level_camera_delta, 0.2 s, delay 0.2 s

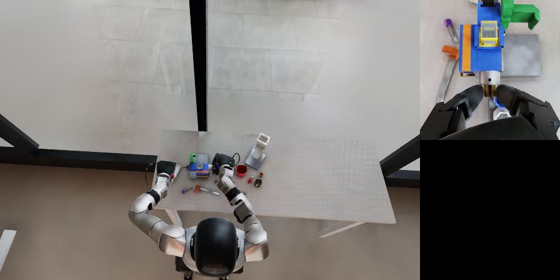R 30 1152 481, -48 88 2, 0 -2 100, 15, tips -11 72 126, -11 95 124, -47 42 59. L -185 1181 448, 0 100 -2, 28 1 96, 23, tips 6 69 124, 7 99 130, 45 42 56. Camera 1254, 1 88 48, 100 -1 0

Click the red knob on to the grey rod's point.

R500500500500500500486t500500500i500500500 L522472526504475500485i500500500m500500500
